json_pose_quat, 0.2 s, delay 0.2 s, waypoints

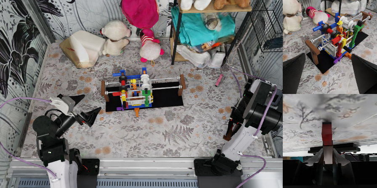R 149 -383 37, -40 23 -89, -51 -86 0, 16. L 211 222 234, 79 -62 2, -62 -79 0, 89. Camera -157 -10 963, 49 3 -87, 1 -100 -3
{"right": {"position": [0.149, -0.383, 0.037], "rotation": [0.061, -0.937, 0.255, 0.231], "gripper": 0.016}, "left": {"position": [0.211, 0.222, 0.234], "rotation": [0.232, 0.663, -0.230, 0.674], "gripper": 0.089}}

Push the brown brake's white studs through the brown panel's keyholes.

{"right": {"position": [0.162, -0.360, 0.064], "rotation": [0.062, -0.950, 0.262, 0.156], "gripper": 0.000}, "left": {"rotation": [0.232, 0.662, -0.233, 0.674], "gripper": 0.090}}
